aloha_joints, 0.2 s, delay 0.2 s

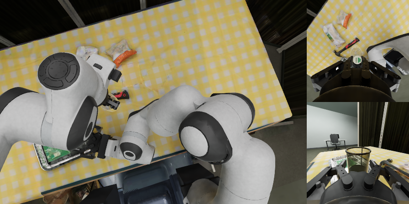R joints -13 57 44 -136 141 118 106, 368 216 60, 44 89 -9, 90 -44 -1, 77. L joints -26 -6 0 -126 0 119 -30, 454 23 300, -1 0 -100, -66 -75 0, 29. Camera 324 -108 973, 13 -3 -99, -24 -97 0
[-0.458, -0.112, -0.003, -2.200, -0.001, 2.083, -0.530, 0.34, -0.220, 0.993, 0.774, -2.370, 2.467, 2.061, 1.847, 0.90]

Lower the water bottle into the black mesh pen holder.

[-0.399, -0.262, 0.025, -2.318, 0.005, 2.055, -0.661, 0.11, -0.220, 0.993, 0.774, -2.370, 2.467, 2.061, 1.847, 0.64]
